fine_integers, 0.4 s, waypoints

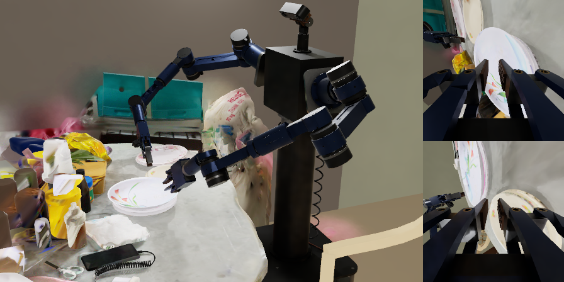R 539 -152 84, 2 83 -56, -4 -56 -83, 16. L 537 122 99, 19 -77 -61, -6 61 -79, 17. Camera 935 1678 851, -32 -88 -34, -94 34 0
53872,-15229,8381,-21607,592,28,1568,53663,12231,9907,-2142,26877,-13105,1712

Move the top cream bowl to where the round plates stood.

46689,-23639,8411,-22286,176,417,2086,44971,669,8066,-2376,26831,-14816,1884
